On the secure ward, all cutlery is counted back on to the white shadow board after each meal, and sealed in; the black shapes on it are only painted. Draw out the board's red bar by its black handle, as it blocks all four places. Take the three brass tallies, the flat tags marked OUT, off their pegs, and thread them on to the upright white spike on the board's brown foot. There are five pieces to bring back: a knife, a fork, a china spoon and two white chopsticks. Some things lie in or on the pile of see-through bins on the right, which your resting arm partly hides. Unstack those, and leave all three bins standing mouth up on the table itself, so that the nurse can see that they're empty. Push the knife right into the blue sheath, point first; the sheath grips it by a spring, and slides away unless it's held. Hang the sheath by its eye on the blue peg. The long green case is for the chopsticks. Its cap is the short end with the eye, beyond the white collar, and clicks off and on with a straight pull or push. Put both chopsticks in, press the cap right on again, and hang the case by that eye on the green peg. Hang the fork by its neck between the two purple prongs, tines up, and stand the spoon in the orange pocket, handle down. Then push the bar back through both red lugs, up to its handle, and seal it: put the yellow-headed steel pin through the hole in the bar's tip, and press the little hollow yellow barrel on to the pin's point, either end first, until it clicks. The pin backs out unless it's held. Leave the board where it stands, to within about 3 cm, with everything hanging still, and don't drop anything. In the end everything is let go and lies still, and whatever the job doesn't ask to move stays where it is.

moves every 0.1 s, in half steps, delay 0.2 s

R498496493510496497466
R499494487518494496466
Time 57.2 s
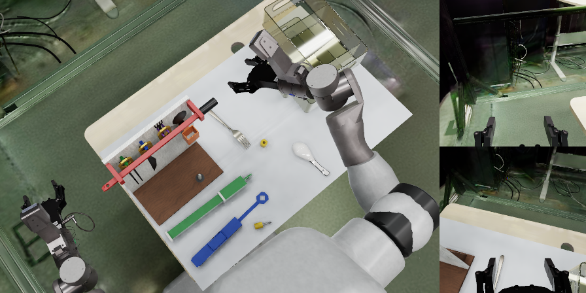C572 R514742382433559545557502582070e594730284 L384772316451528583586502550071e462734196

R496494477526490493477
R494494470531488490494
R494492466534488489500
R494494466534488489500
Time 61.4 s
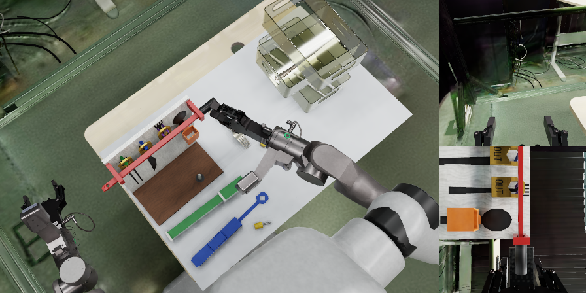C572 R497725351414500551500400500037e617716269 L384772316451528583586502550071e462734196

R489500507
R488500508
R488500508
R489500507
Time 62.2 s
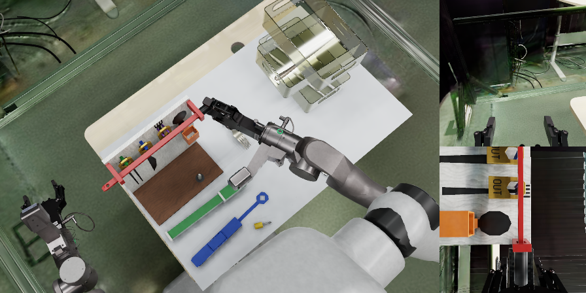C572 R493725353414500551500400500037e615718272 L384772316451528583586502550071e462734196

R500500500500500500463
R500500500500500500463
R500500500500500500476
R500500500500500500484
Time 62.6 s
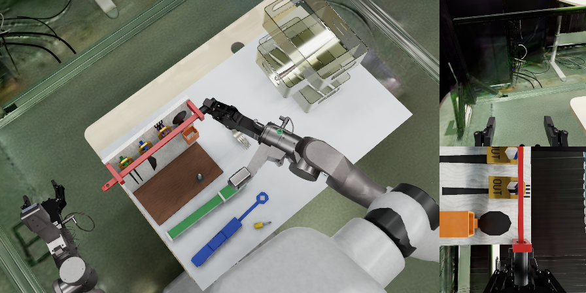C572 R493725353414500551500400500018e615718272 L384772316451528583586502550071e462734196

R500500500500500500484
R500500500500500500484
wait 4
R515500512
R530500524
R549500540
R557500547
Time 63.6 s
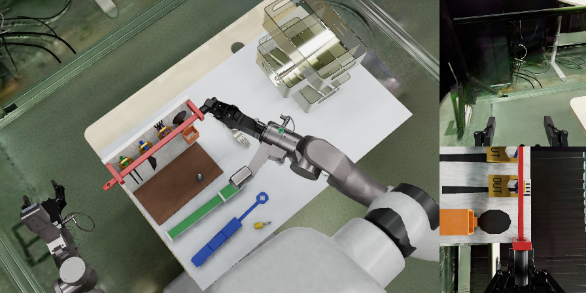C572 R496725355414500551500400501018e616717272 L384772316451528583586502550071e462734196

R550500542
R551500540
R556502544
R559502548
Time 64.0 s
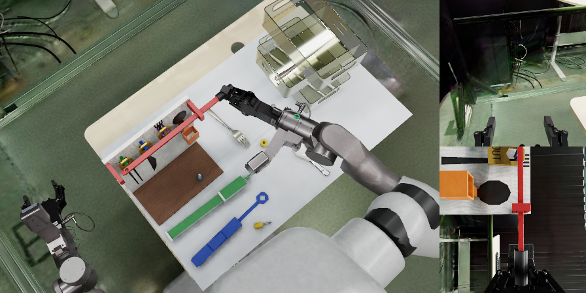C572 R505725363414500550501400501018e620714275 L384772316451528583586502550071e462734196

R559502548
R559500548
R558500550
R559500548
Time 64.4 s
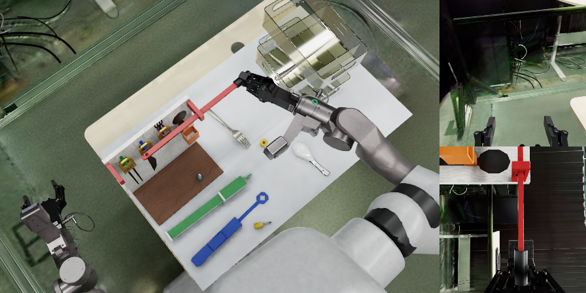C572 R517725372414500550501400501018e623710278 L384772316451528583586502550071e462734196

R561500548
R559500548
R558500550
R558500550
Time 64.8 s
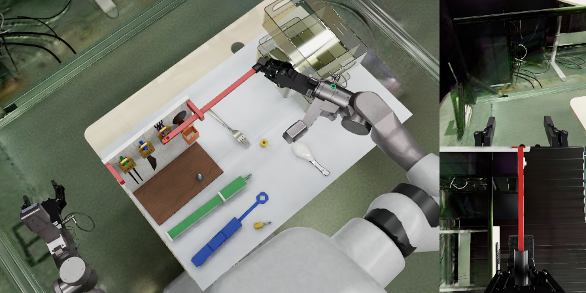C572 R528725382414500550500400501018e625707282 L384772316451528583586502550071e462734196

R556498549
R535496532
R529496526
R531496526
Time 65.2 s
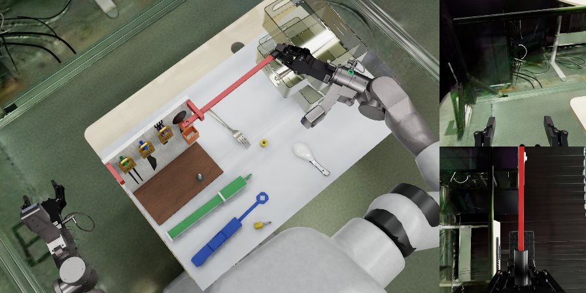C572 R538725390414500551500400501018e626705286 L384772316451528583586502550071e462734196

R532496529
R524496522
R519496518
R517496517
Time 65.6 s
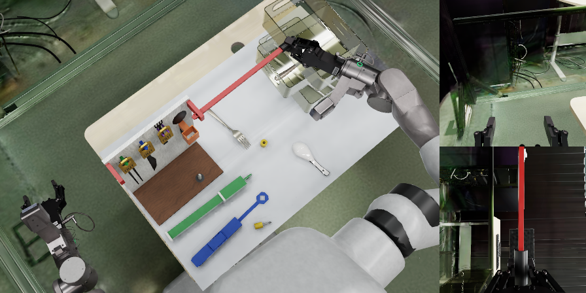C572 R543725394414500551500400501018e627703289 L384772316451528583586502550071e462734196

R514496514
R513496511
R511496511
R511494511
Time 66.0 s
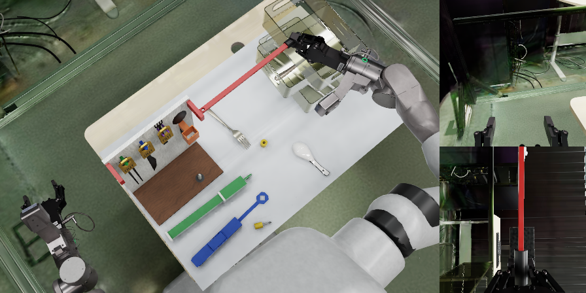C572 R546726396414501551500400501018e627703291 L384772316451528583586502550071e462734196

R511494511
R506494507
R502496505
R499496502
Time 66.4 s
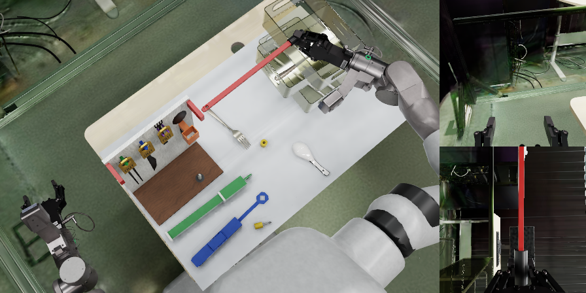C572 R548726398414501551500400501018e627702292 L384772316451528583586502550071e462734196

R500496500
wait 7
R501488503493502497490
R505476504482504496490
R503480499473504492490
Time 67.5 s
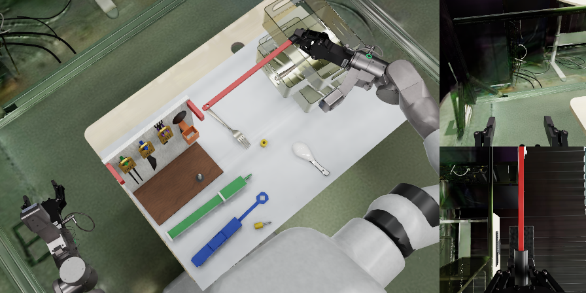C572 R548725398414502551499400503018e628701292 L384772316451528583586502550071e462734196

R496498492467504490490
R493504489464504489490
R493504489463506490490
R492502488464506489490
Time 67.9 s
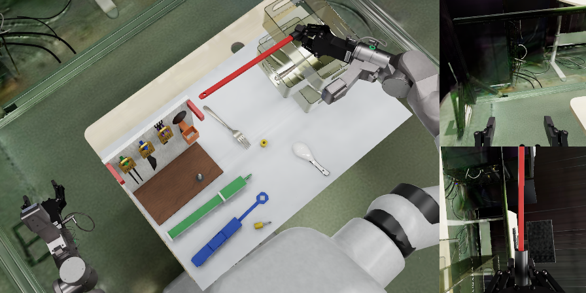C572 R548723398417519552495404526018e631695291 L384772316451528583586502550071e462734196

R492506486464506489490
R492504488465506491490
R492506488465508491490
R490506486466510489490
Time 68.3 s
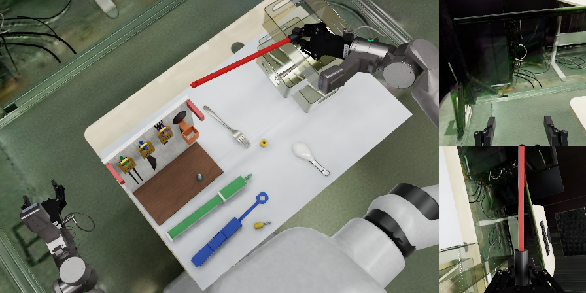C572 R547724396421538549491415552018e634689292 L384772316451528583586502550071e462734196

R487506482466510489490
R486508480466514489490
R484510479467516490490
R481512476469518491490
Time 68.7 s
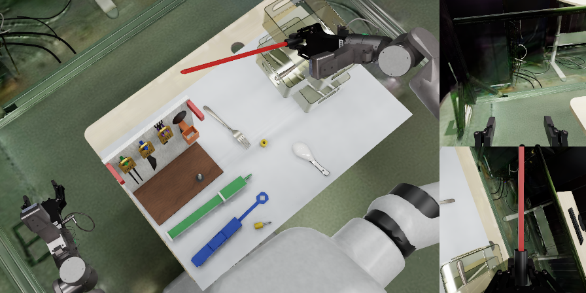C572 R546726393430556544491432573018e634685295 L384772316451528583586502550071e462734196

R481516476470520489490
R482514474476518489490
R481514476480516490490
R482518474481516493490
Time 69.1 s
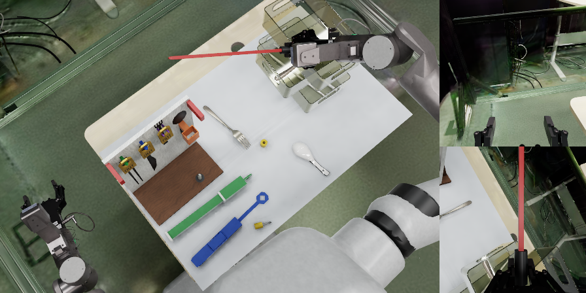C572 R543729389441570540498449586018e634682300 L384772316451528583586502550071e462734196

R481518476481518493490
R480526469479522492490
R475532465477524493490
R473540458474526497490
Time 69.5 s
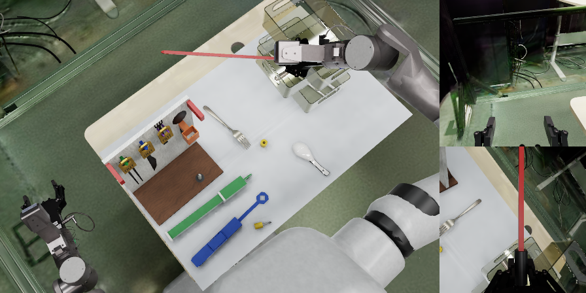C572 R540734384451578538510462592018e632680304 L384772316451528583586502550071e462734196

R473544458475528497490
R472548455476526502490
R472552455479526505490
R484530475488514504490
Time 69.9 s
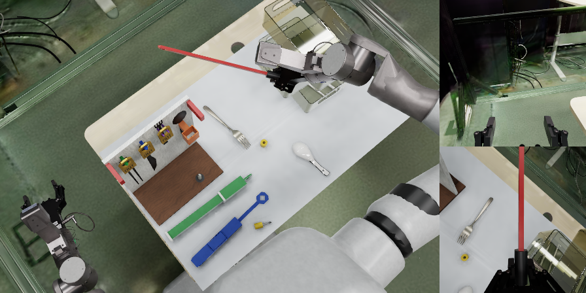C572 R535743375458585532529479594018e630679310 L384772316451528583586502550071e462734196

R484522479492508505490
R485526482492514505490e496504505
R481546465487520506490e492514505
R477552459486520508490
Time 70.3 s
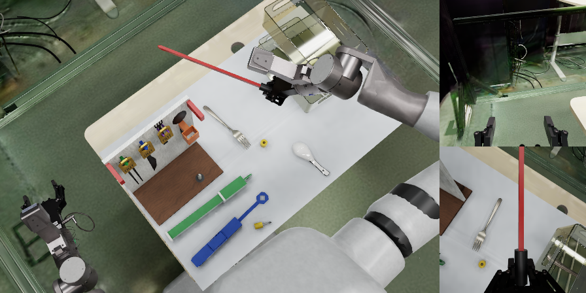C572 R532750370459586529540488591018e628683311 L384772316451528583586502550071e462734196

R480538467489514507490
R478536468490514505490
R473542464490516503490e480544497
R465554451486518503490e475554493
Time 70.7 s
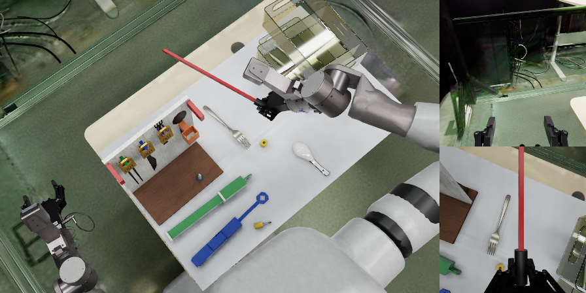C572 R529758364460587529552495585018e626689310 L384772316451528583586502550071e462734196

R476532467493512502490
R474534467494510500490
R472542462493512497490e469552491
R463552445488514498490e460558492
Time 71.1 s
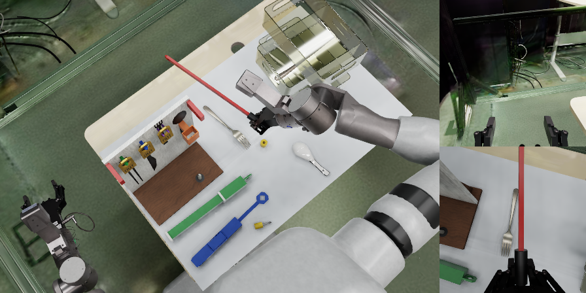C572 R525766358463589529561499580018e621698309 L384772316451528583586502550071e462734196

R473532469494510498490
R472534466495508496490
R472542462495510492490e460546493
R463552445492512493490e452548493
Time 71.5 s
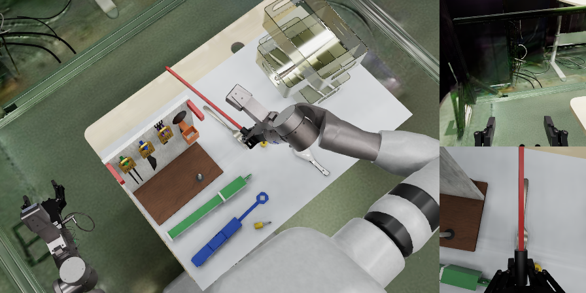C572 R520774350469591528567500574018e615708306 L384772316451528583586502550071e462734196

R471532468495506496490
R476540472494504498490
R482550478497506497490
R483556472495506496490e473520498
